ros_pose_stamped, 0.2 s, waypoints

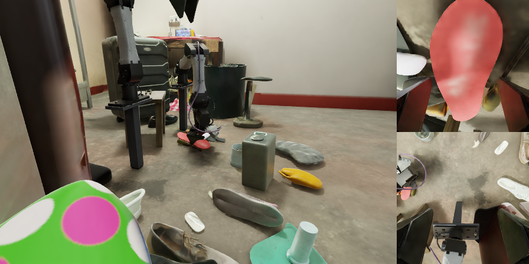R 270 -317 609, 47 1 -88, 1 -100 -1, 87. L 177 53 39, 5 23 -97, -23 -94 -24, 86. Camera 545 -1024 490, -30 89 -34, 95 32 0
right_pose: {position: {x: 0.2699, y: -0.3173, z: 0.6089}, orientation: {x: -0.970, y: -0.005, z: -0.241, w: 0.005}}
right_gripper: {position: 0.0870}
left_pose: {position: {x: 0.1765, y: 0.0528, z: 0.0395}, orientation: {x: -0.986, y: 0.117, z: -0.011, w: 0.120}}
left_gripper: {position: 0.0860}

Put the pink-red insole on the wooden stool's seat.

right_pose: {position: {x: 0.2697, y: -0.3172, z: 0.6090}, orientation: {x: -0.970, y: -0.005, z: -0.241, w: 0.005}}
left_pose: {position: {x: 0.1761, y: 0.0574, z: 0.0286}, orientation: {x: -0.985, y: 0.118, z: -0.012, w: 0.123}}
left_gripper: {position: 0.0870}
